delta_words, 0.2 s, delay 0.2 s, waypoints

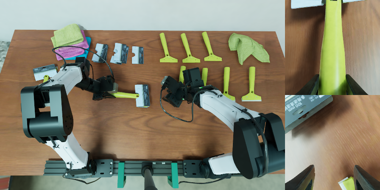R 126 732 263, -51 83 25, 54 7 84, 45. L -131 730 267, 67 74 -5, -5 -2 -100, 27. Camera 794, 1 94 34, 100 -1 0

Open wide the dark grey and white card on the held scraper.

R left 27 down 2 near 6 tipaway 4 ccw 21 tipleft 11 close 6 L down 29 near 2 cw 2 close 27
